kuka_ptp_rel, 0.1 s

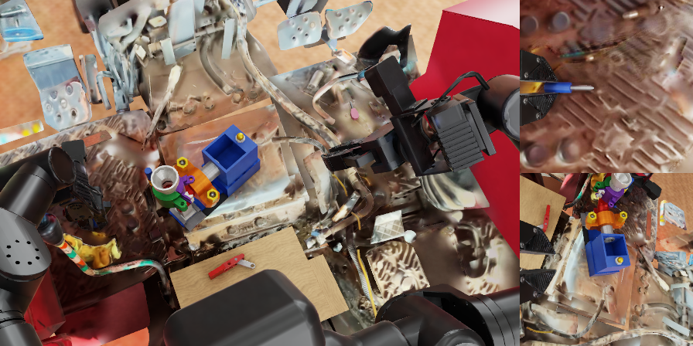R joints 51 -81 -81 -126 -154 71 -43, 341 -272 379, 45 39 -81, 33 -91 -26, 17. L joints 88 166 48 -43 145 53 26, 546 214 21, 7 10 -99, -14 -98 -11, 13. Camera 7 4 1167, 41 -16 -90, -38 -93 0

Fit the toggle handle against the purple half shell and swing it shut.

R: PTP_REL {A1 0.00, A2 -1.73, A3 0.99, A4 -1.45, A5 3.24, A6 -0.19, A7 2.34}
R: GRIP(16.8)
L: PTP_REL {A1 -1.93, A2 -0.47, A3 0.04, A4 -2.13, A5 -0.49, A6 1.02, A7 0.77}
L: GRIP(0.0)
